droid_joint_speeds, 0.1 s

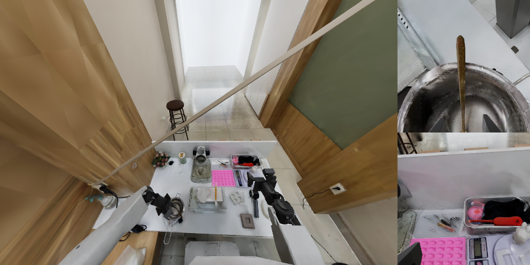R joints 30 -3 -3 125 -5 -27 1, 447 -241 357, 92 2 -38, 1 -100 -3, 89. L joints -10 49 -25 -96 -24 -32 65, 317 253 152, -19 -57 -80, -77 59 -24, 28. Torso joints -41. Base. Camera 160 58 978, 71 3 -70, 0 -100 -4

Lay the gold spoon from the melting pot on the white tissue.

[0.00, 0.00, 0.00, 0.00, 0.00, 0.00, 0.00, 0.01, 0.01, -0.03, 0.00, 0.04, -0.03, -0.02, -0.04, 0.70, 0.000, 0.000, 0.000, 0.00]
